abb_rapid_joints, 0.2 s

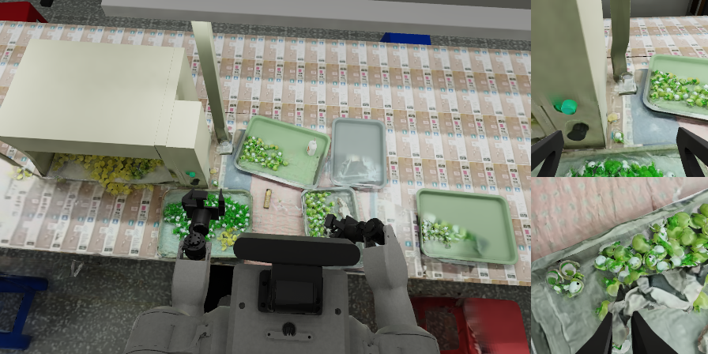R joints 19 -21 1 118 40 -28 82, 368 -187 83, 15 49 -86, 95 -30 0, 14. L joints -30 4 3 -127 4 25 0, 453 252 194, 95 0 -31, 0 -100 -2, 89. Camera 40 46 1297, 40 1 -92, 7 -100 2
T_ROB_R: MoveAbsJ [19.0,-21.3,0.6,118.4,39.6,-28.1,81.8], vmax, fine, tool0;
T_ROB_R: g_MoveTo 14.0;
T_ROB_L: MoveAbsJ [-30.1,4.4,2.8,-126.9,4.0,25.2,0.4], vmax, fine, tool0;
T_ROB_L: g_MoveTo 89.2;

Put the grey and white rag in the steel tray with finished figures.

T_ROB_R: MoveAbsJ [22.2,-23.6,-5.9,116.9,35.7,-23.3,81.6], vmax, fine, tool0;
T_ROB_R: g_MoveTo 0.0;
